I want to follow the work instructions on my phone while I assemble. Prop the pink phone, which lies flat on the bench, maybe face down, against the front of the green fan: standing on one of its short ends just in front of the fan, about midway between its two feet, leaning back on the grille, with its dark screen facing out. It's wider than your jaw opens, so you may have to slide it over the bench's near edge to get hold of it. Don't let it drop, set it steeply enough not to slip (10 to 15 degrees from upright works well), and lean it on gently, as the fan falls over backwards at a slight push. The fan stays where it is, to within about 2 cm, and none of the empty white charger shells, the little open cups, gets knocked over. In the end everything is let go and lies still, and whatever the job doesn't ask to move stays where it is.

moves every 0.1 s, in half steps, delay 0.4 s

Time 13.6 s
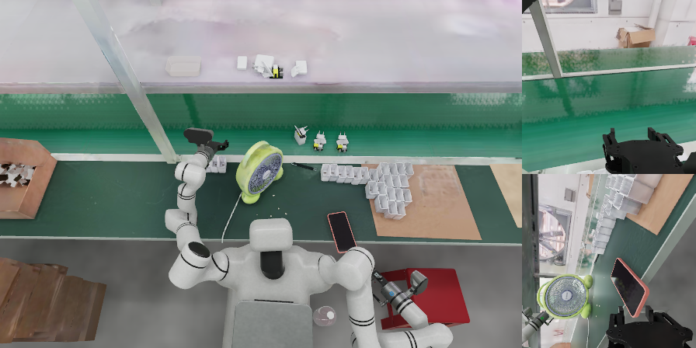C562 R587776311451535580530593478041e576746238 L454752421512562578599499485062e432746334

R497514502506508510500e498490492
R505512497502510508500
R503514498502508508500
R500514500505508509500
R497508502504504507500
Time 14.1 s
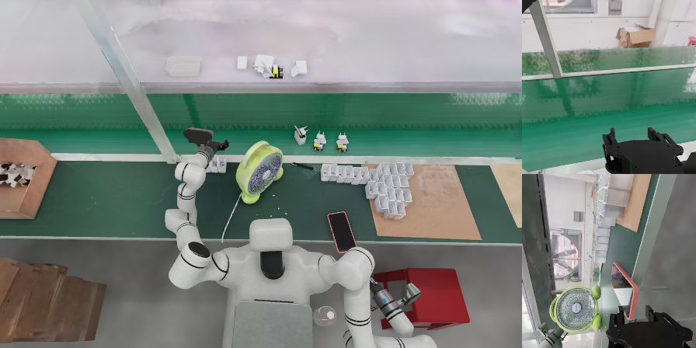C562 R586781310457522587514597482041e572747238 L454752421512562578599499485062e432746334

R496504500e502490492
Re503488489
R504500495
hold
hold
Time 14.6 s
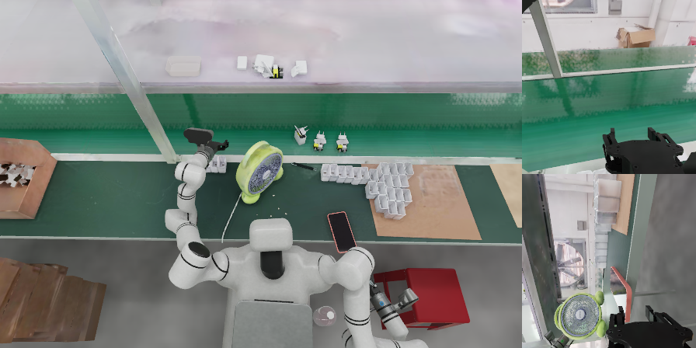C562 R586784311460516590507599485041e571747239 L454752421512562578599499485062e432746334

hold
hold
hold
hold
hold
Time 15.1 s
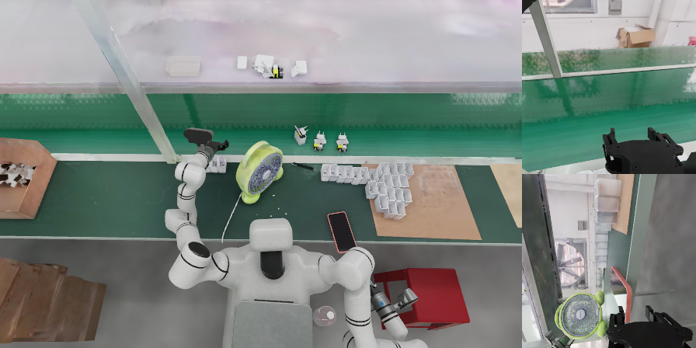C562 R586784310460517590507599484041e572747239 L454752421512562578599499485062e432746334

R492500518511500503494
R485498534520500507494
R481498539520500511500
R487498526514500508500
R491498521509500504493e505502501
R491496521506500503493e504496495
R496498514502500503495
R495498512
R495500515503500501500
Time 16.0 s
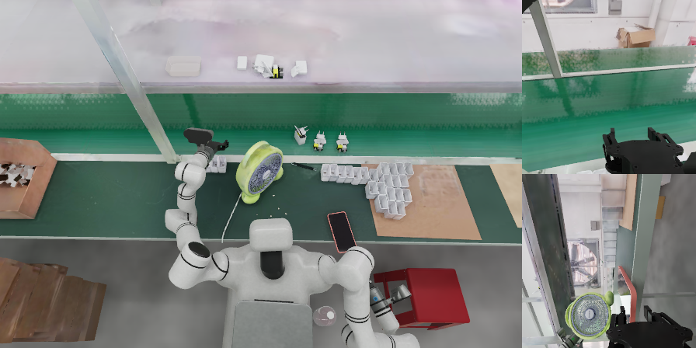C562 R583784317460503591501600498033e573751242 L454752421512562578599499485062e432746334

R494500513
R495500512503500501494
R494500513503500501494e503492494
R494500510501500502474e505492493
R503498501500500500476
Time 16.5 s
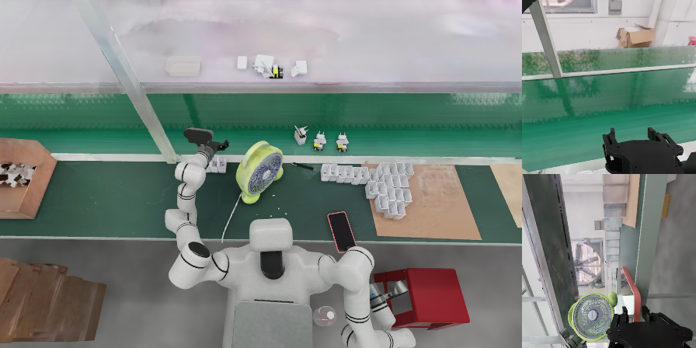C562 R582784320460501592500600499029e573751242 L454752421512562578599499485062e432746334

R504498500499500498488
R502500499499500498492
R500500500500500500492
R500500500500500500492
hold
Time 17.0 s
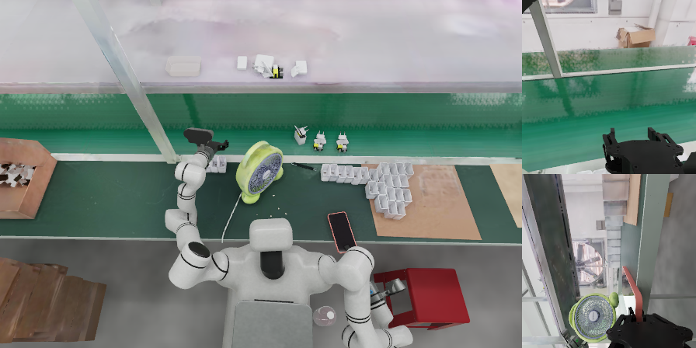C562 R581784322460500592500600500009e573750242 L454752421512562578599499485062e432746334

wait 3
R500476500
R500450500
R494440506509490488492
R486444513515480478492
R480450517517476474492
R480456517517474474492
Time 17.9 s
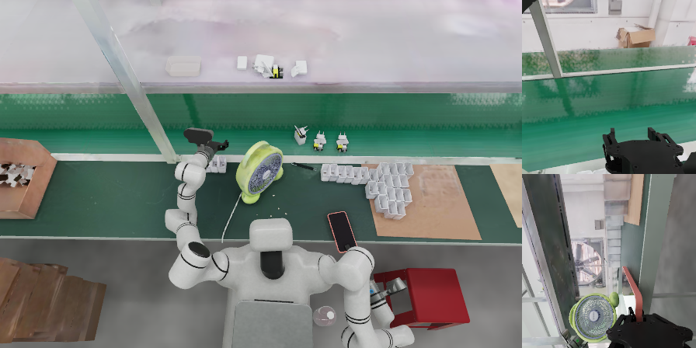C562 R581781322459501591499600499009e573749241 L454752421512562578599499485062e432746334

R481460518515474475492e544492504
R481460518517474474492
R479462519517474474492
R480464521517474474492
R479468524515474475492
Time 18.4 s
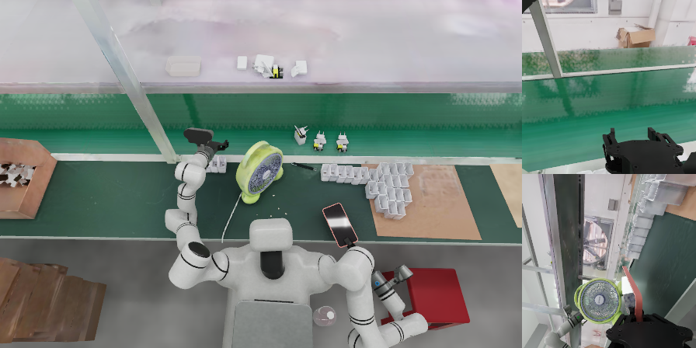C562 R577768326442501582520597514009e579747240 L454752421512562578599499485062e432746334

R479470524514474473492
R479472524516474472492
R477474525517474474492
R478476526515474475492
R478476526514474473492
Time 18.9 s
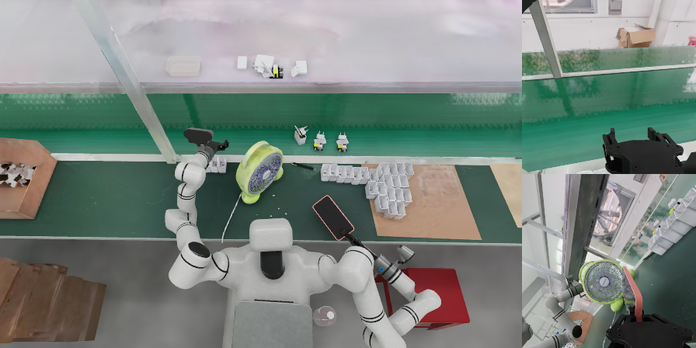C562 R572760331426506567537587533009e591746245 L454752421512562578599499485062e432746334

R478478526516474472492
R478482526517472474492
R478482526517474474492
R477482527517474474492
R477484527515474475492
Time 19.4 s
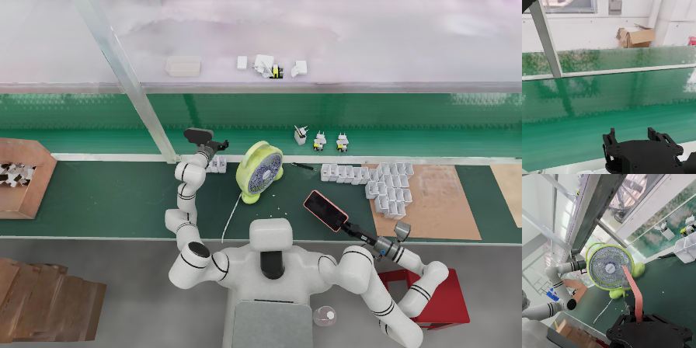C562 R566755338416517551547571553009e604745254 L454752421512562578599499485062e432746334

R477484527515474475492
R476486526516474472492
R476486526516474472492
R477486525515474475492
R478486526515474475492
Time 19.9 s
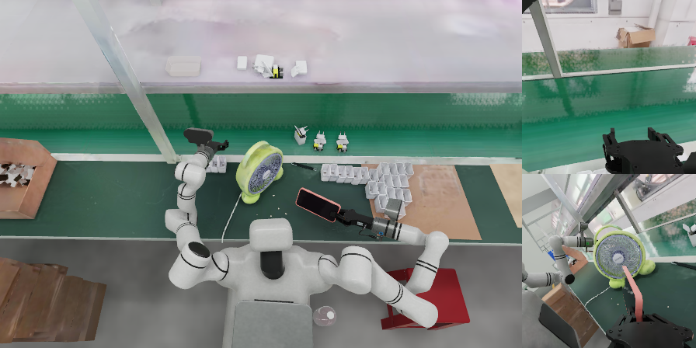C562 R561751345412532534546551572009e616741269 L454752421512562578599499485062e432746334

R478488526517474474492
R477488527517474474492e513466585
R476488526514474473492e507464588
R476486526515474475492
R477486527517474474492
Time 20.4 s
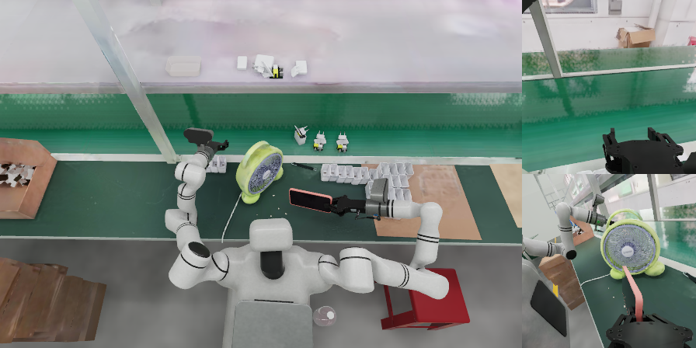C562 R556749350414547521539532586009e623734286 L454752421512562578599499485062e432746334

R477488527517474474492
R477488527517474474492
R475488528515474475492
R474486527515476475492
R473486525517476474492
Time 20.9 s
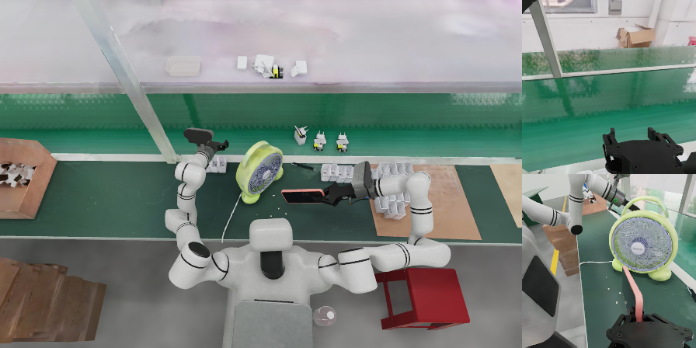C562 R549747358426566509521510597009e623723308 L454752421512562578599499485062e432746334

R473490525517474474492
R473490525517474474492
R471490522517474474492
R469490518517474474492
R470492515515476475492
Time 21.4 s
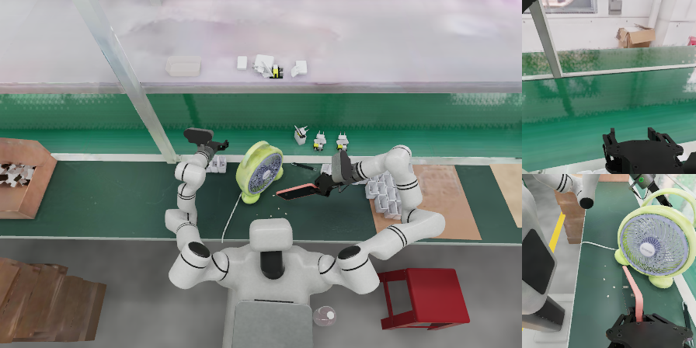C562 R544745363440580504501495600009e617711324 L454752421512562578599499485062e432746334

R468494512515474475492
R466496508516474477492
R465496507516474477492
R467498503515474475492
R465500500515474475492
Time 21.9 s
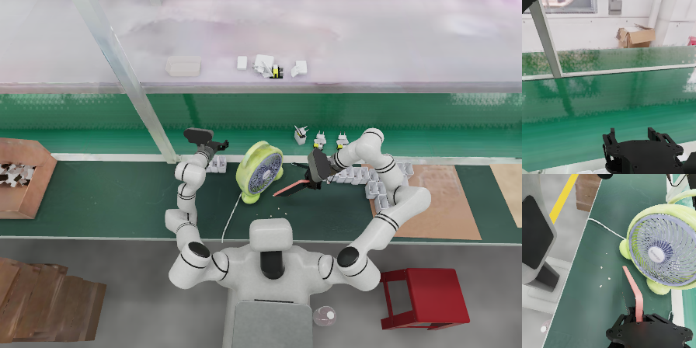C562 R537744368462592506474484595009e603699339 L454752421512562578599499485062e432746334

R463500496517474474492
R464500493517474474492e439458510
R466500490515476478492e445460504
R472498491513480483492
R477500492512482484492
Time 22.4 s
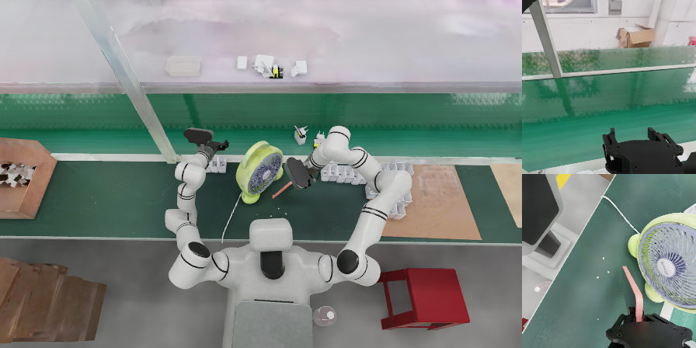C562 R529745369482598513450480584009e588691345 L454752421512562578599499485062e432746334

R488500495506490490492
R488500495505492493492
R489502497507492492492e483478494
R487502494507490492492e480476493
R488498495507492492492
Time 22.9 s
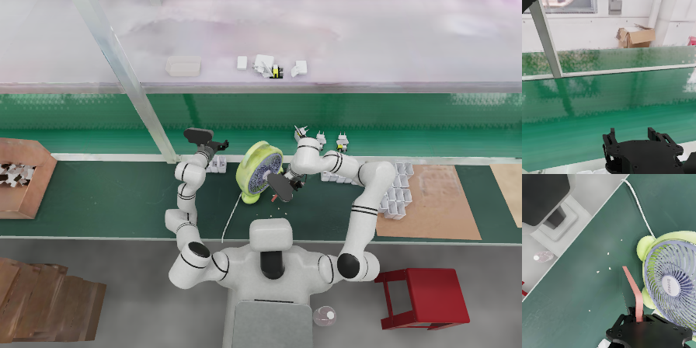C562 R523745367495598521434480573009e576684347 L454752421512562578599499485062e432746334

R488498495507492489492
R491500496505492493492
R495500499
hold
hold
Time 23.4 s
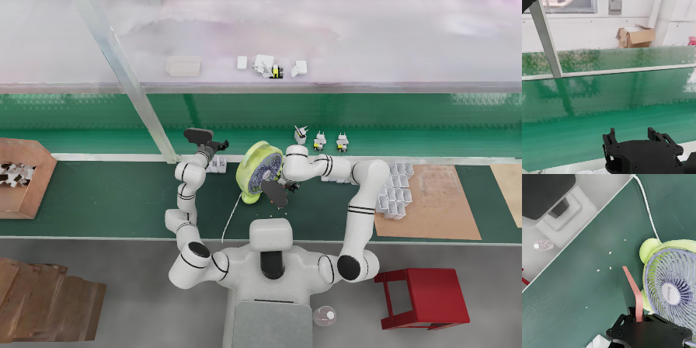C562 R521745366501596526428482567009e571681346 L454752421512562578599499485062e432746334

hold
R483514522498502497506
R465526543495502496500
R465524539495502496500
R480522517
R490522503
R498516501
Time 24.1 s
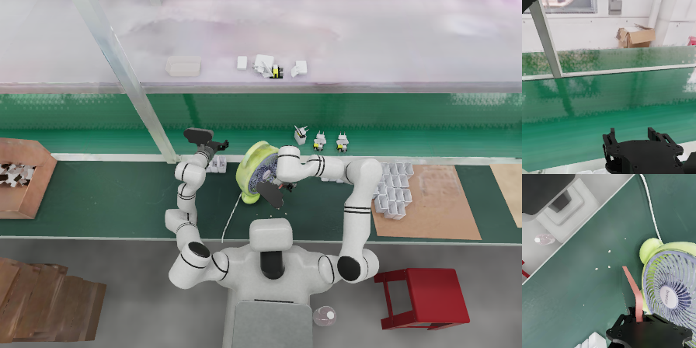C562 R517748371503597526426485566009e567682347 L454752421512562578599499485062e432746334

R501512502
R500506500500502500514
R502504499500502500512
R502502499500500500508
hold
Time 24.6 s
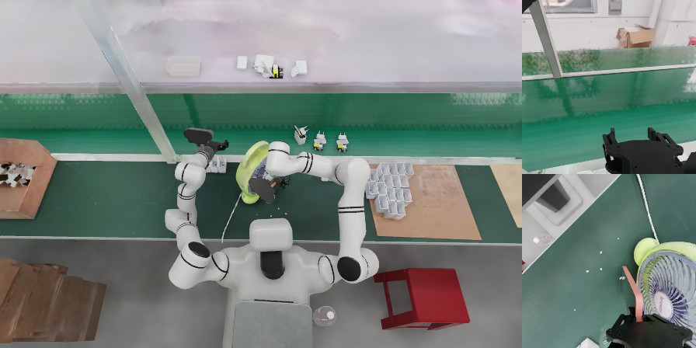C562 R514752373504597525426486566009e562684348 L454752421512562578599499485062e432746334

hold
hold
R492498509503500505500
R481494518507500508500
R480492521508500509500
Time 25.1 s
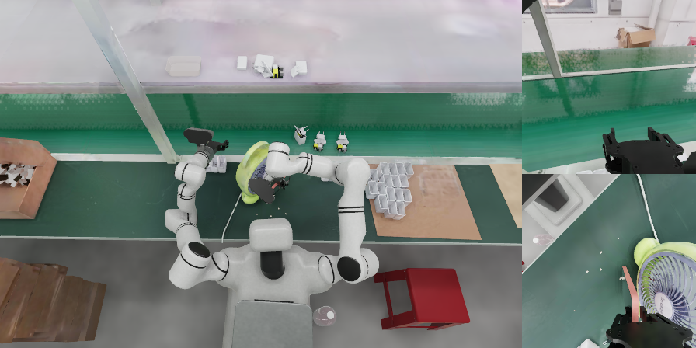C562 R514752373505597525427486566020e562685348 L454752421512562578599499485062e432746334

R481494516507500508500
R486494513506502506500
R492496507
R492496507502500503500
R492496509503498505500
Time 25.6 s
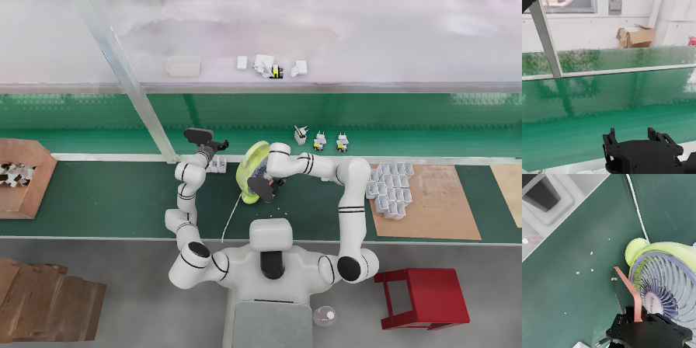C562 R510751376499596530427479566020e562685348 L454752421512562578599499485062e432746334

R490496510505500504500
R492496509505500504500
R491496508
R496498505
hold
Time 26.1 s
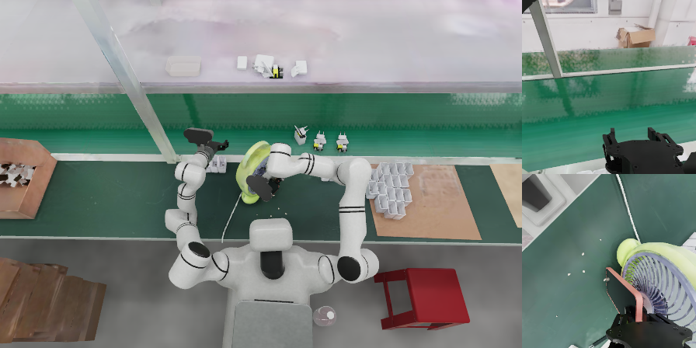C562 R508751379496594532429474565020e563685348 L454752421512562578599499485062e432746334

hold
hold
R497488499
R498478501
R498474501
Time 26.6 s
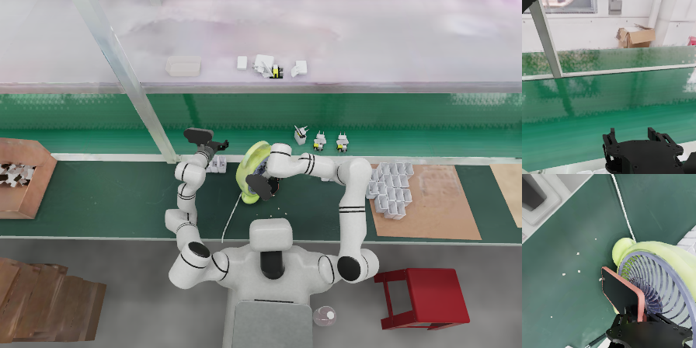C562 R507750380495594534429473565020e563685348 L454752421512562578599499485062e432746334

R500472500
R515466486
R531460473
R551446456500502500540
R564434447500502500540
R543458470503500501529
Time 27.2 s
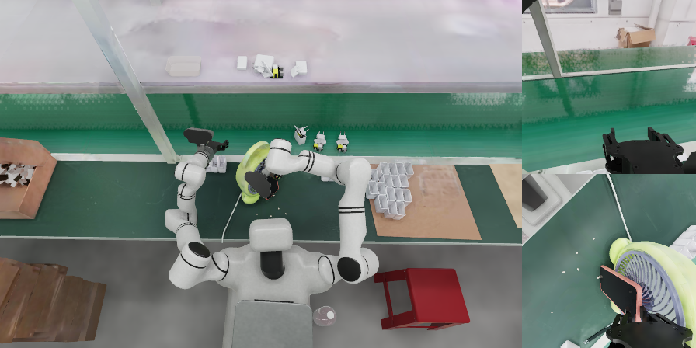C562 R507744379494594533429473564020e563682346 L454752421512562578599499485062e432746334

R518486494503500501510
R504500500
hold
hold
hold
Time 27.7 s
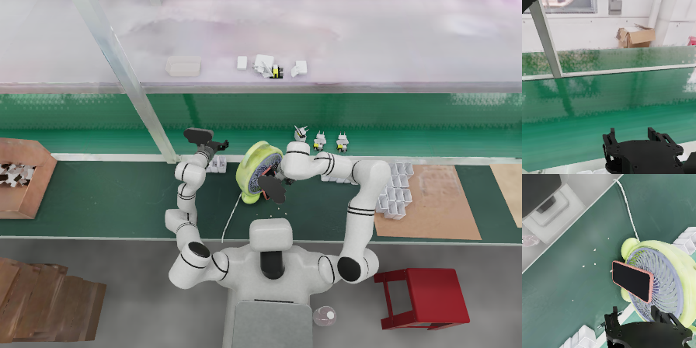C562 R517734370494594534429472564061e570676344 L454752421512562578599499485062e432746334

hold
hold
hold
hold
hold
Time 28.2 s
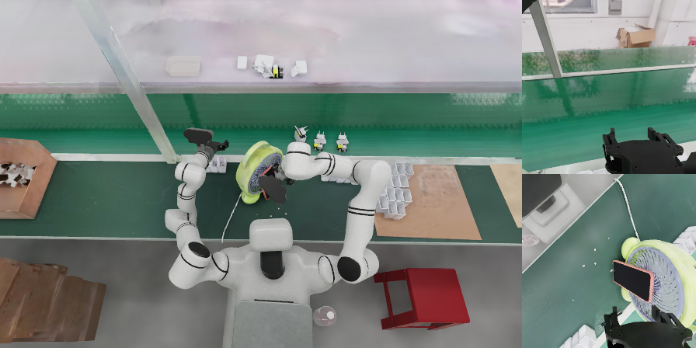C562 R517734370494594534429472564061e571676344 L454752421512562578599499485062e432746334

hold
hold
hold
hold
hold
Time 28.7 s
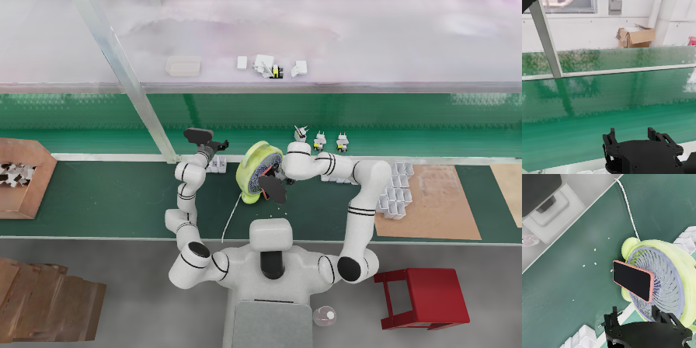C562 R517734370494594534429472564061e571676344 L454752421512562578599499485062e432746334

done
